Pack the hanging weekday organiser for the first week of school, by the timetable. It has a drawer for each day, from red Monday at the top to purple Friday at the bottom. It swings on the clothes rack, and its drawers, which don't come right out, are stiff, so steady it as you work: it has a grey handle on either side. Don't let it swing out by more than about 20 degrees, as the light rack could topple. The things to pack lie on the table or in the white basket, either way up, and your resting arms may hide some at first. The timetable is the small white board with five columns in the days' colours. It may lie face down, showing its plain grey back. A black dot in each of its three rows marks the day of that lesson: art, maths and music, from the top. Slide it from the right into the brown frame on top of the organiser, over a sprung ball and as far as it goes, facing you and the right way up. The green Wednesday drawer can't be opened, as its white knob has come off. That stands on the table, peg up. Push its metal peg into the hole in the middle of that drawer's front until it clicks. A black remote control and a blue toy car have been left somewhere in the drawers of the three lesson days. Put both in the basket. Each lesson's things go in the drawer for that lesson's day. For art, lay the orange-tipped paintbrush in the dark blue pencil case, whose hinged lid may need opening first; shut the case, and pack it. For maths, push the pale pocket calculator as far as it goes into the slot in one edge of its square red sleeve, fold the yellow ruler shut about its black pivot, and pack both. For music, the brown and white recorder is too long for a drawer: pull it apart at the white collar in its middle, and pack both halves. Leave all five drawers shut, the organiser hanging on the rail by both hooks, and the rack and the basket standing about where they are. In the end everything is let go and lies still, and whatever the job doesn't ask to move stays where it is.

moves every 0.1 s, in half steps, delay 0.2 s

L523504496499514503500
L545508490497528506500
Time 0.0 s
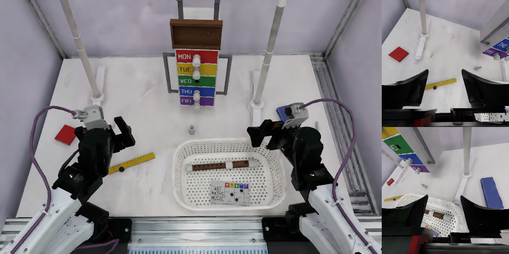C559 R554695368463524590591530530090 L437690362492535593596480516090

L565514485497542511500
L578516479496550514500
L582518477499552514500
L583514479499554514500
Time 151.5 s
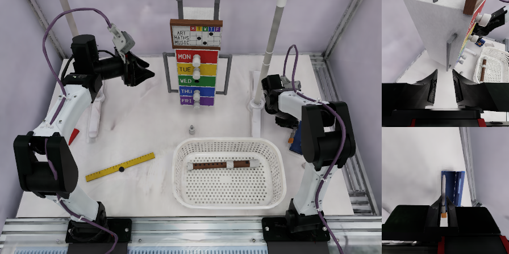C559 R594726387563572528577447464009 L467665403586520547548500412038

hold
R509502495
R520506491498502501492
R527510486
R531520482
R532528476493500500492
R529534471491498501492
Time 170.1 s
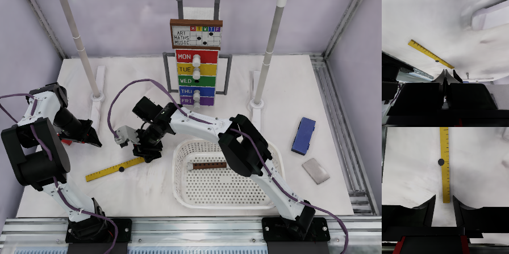C559 R455727356441578477466502594045 L417716360520598494525500597000

R486506499501490509500
R487502498500492507500
R488494500502494508500
R491488501502494508500
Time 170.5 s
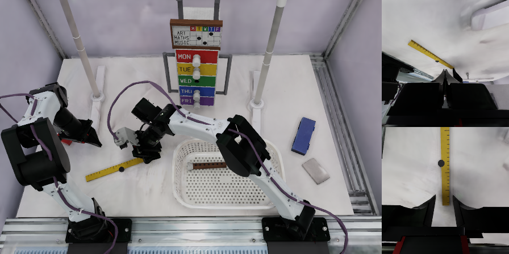C559 R454729355441577476464501593045 L417716360520598495526500597000

R490486503502494508500
R494488501501494506500
R494488501501494506500
R496490500501496506500
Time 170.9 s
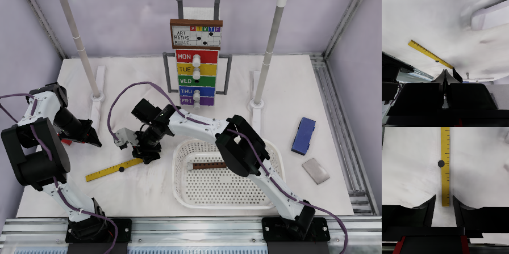C559 R454730355441577476463501593045 L417716360520598495526500597000

R497492502
R498494501
R501496502
R503496501
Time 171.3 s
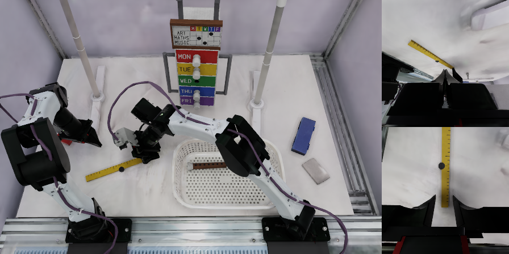C559 R453729355439575475461500592045 L417716360520598495526500597000

R503498501
R503498501
R504498500
R504498500
R504500500
R504500500
R503500498
hold
R502496499
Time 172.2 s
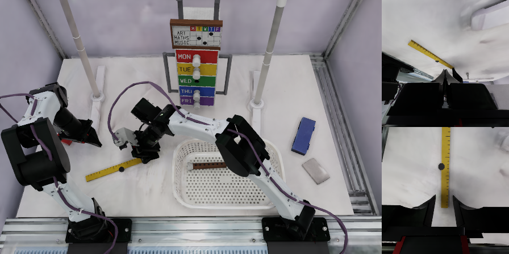C559 R453729355439575475461499592045 L417716360520598495526500597000

R501494502
R499492503
R498492501
R498492501
R499500503
R499506505
R499512505
R498512504
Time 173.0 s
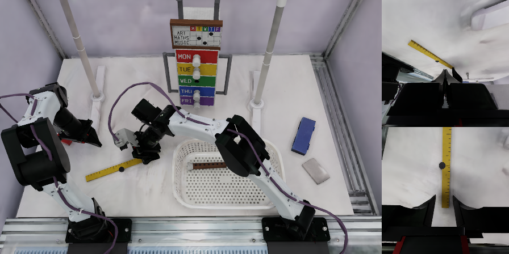C559 R453730355439575474461500592045 L417716360520598495526500597000

R499518503501502497500
R499524503
R499528503
R502528503
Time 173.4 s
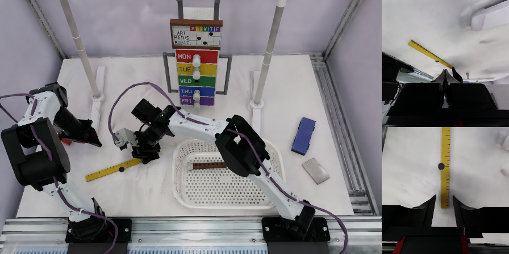C559 R452730355438575475461499592045 L417716360520598495526500597000

R504528502
R504528502
R505528501
R505528501
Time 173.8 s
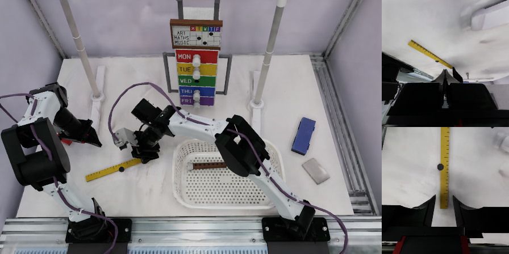C559 R452729356438574475461498592045 L417716360520598495526500597000

R505528501
R504526500
R504526500
R505526501
R505524501
R505522501
R503512501
hold
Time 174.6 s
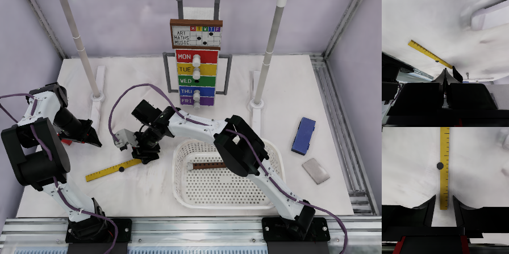C559 R452732356439575475461498592045 L417716360520598495526500597000

R500496500
R500496500
R500496500
R500496500
R500496500
R500496500
R500496500
R500496500
R500496500
R500496500500500500460
R500496500500500500460
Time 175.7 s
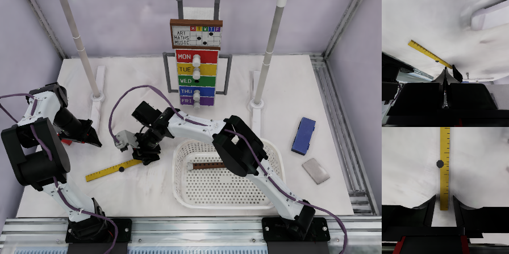C559 R453733356439576475461499592045 L417716360520598495526500597000

R500496500500500500466
R500496500500500500480
R499496498500500500479
R500496500500500500479
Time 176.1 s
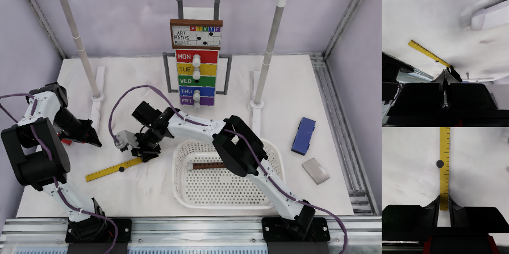C559 R453733356440576475462499592021 L417716360520598495526500597000

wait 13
R501472497500502500490
R502446496500504500490
R506446487500518500490
R508446482500532500490
R504450475502542503490
R488456472505546509490
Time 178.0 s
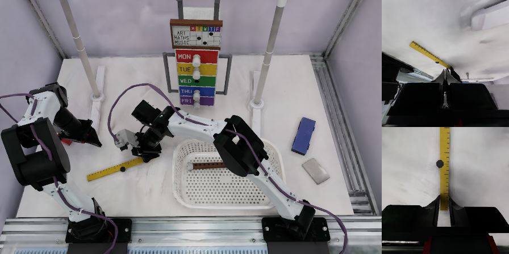C559 R455732355442578476466503594021 L417716360520598495526500597000

R476464475507548512490
R473470481508550514490
R474472487509550516490
R474470492509552516490
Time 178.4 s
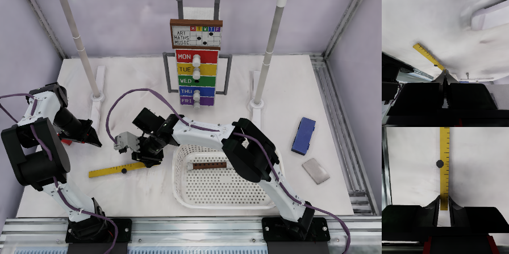C559 R458729349442580486482504598021 L417716360520598495526500597000

R474470492510550517490 L521508499
R474474492508550518490 L539514500
R477474500508538518490 L539514500
R476476498508536518490 L546522496
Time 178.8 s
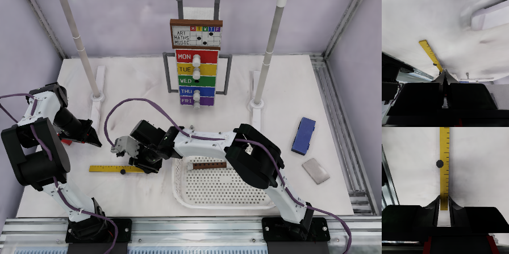C559 R457729344441581501506503600021 L417716360520598495525500597000

R477478500509536516490 L541522494
R479478501509528516490 L535518496
R482478492509530516490 L530520496
R483480491509530516490 L525520499
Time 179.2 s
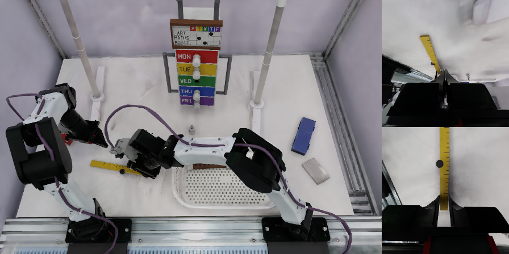C559 R456730342441580510520502598021 L422718361520598494526501596000

R485480495508528514490 L521518497
R485480495508526514490 L520518495
R487482498508526514490 L520516495
R490484499508528514490 L519518493
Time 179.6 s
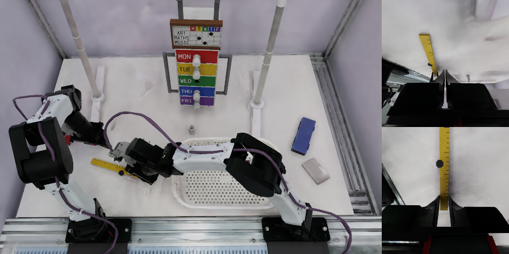C559 R455731338443580518532501595022 L425721361519598494526501597000

R489482502507522512490 L521518492
R490480506507516512490 L521516492
R492478510507510512490 L519514493
R493480511507508512490 L518514492
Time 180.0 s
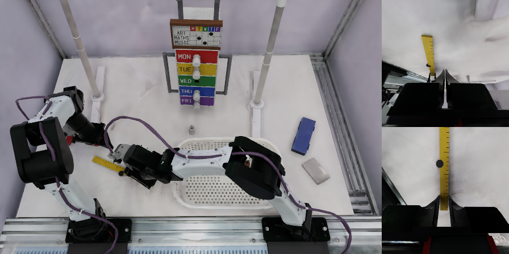C559 R455731336444579524540501592022 L425723361519598495525500597000

R492480510506506510490 L516512491
R492478510507506512490 L516512488
R489478509506504510490 L516510488
R488480507506502510490 L516510488
